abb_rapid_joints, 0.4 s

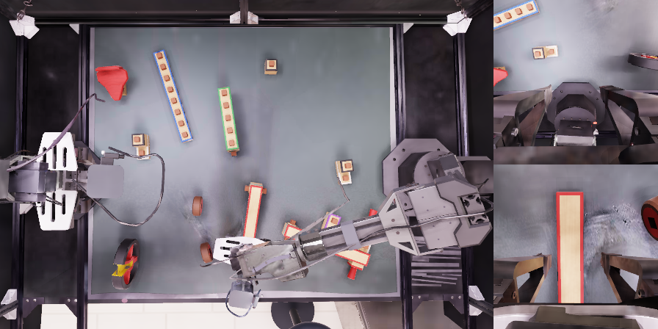R joints 19 31 -9 4 65 -63, -168 -4 51, -10 3 -99, 15 99 2, 52. L joints -3 -33 23 1 97 -5, -1 285 267, -1 -3 -100, -100 1 1, 54. Camera 0 -1 846, 4 -1 -100, -1 -100 1
T_ROB_R: MoveAbsJ [18.8,31.0,-9.4,4.1,65.3,-63.4], vmax, fine, tool0;
T_ROB_R: g_MoveTo 52.4;
T_ROB_L: MoveAbsJ [-2.9,-33.1,23.1,1.0,97.4,-5.2], vmax, fine, tool0;
T_ROB_L: g_MoveTo 53.6;

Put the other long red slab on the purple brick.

T_ROB_R: MoveAbsJ [19.1,32.4,-8.1,4.2,63.6,-63.7], vmax, fine, tool0;
T_ROB_R: g_MoveTo 53.6;
T_ROB_L: MoveAbsJ [-2.8,-31.2,23.0,1.3,97.2,-5.6], vmax, fine, tool0;
